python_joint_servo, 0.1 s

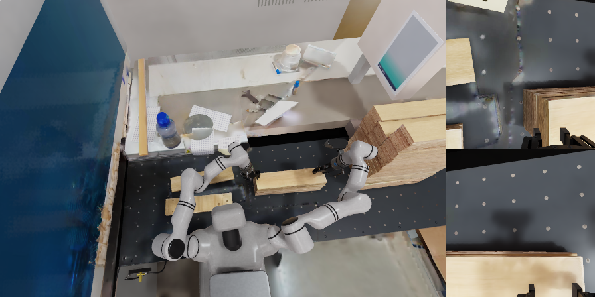R joints 26 49 -82 -45 -96 -104 158, 313 -503 162, 14 19 -97, -1 -98 -19, 51. L joints -107 -108 104 46 105 93 -245, 319 -152 161, 0 -29 -96, -2 -96 29, 32. Camera -109 29 1288, 49 -3 -87, -11 -99 -2
right.servo_j([0.455, 0.855, -1.432, -0.782, -1.673, -1.824, 2.753])
right.gripper.move(0.051)
left.servo_j([-1.870, -1.888, 1.815, 0.800, 1.827, 1.630, -4.279])
left.gripper.move(0.032)

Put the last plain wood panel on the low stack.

right.servo_j([0.426, 0.886, -1.412, -0.979, -1.646, -1.826, 2.917])
right.gripper.move(0.050)
left.servo_j([-1.728, -1.823, 1.817, 0.984, 1.820, 1.680, -4.319])
left.gripper.move(0.031)
